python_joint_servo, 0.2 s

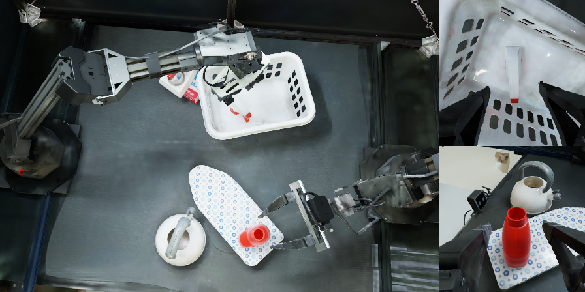R joints 22 -10 67 -3 -40 2, -154 -122 135, -40 86 -30, 91 42 -1, 60. L joints 21 42 -39 1 89 -115, 180 -34 99, 1 4 -100, 70 -72 -3, 59. Camera -211 -6 956, 28 1 -96, 8 -100 1
right.servo_j([0.380, -0.173, 1.164, -0.057, -0.701, 0.041])
right.gripper.move(0.060)
left.servo_j([0.362, 0.737, -0.688, 0.020, 1.561, -2.007])
left.gripper.move(0.059)

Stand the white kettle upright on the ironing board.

right.servo_j([0.376, -0.299, 1.132, -0.065, -0.562, 0.010])
right.gripper.move(0.061)
left.servo_j([0.363, 0.730, -0.882, 0.019, 1.735, -2.002])
left.gripper.move(0.061)
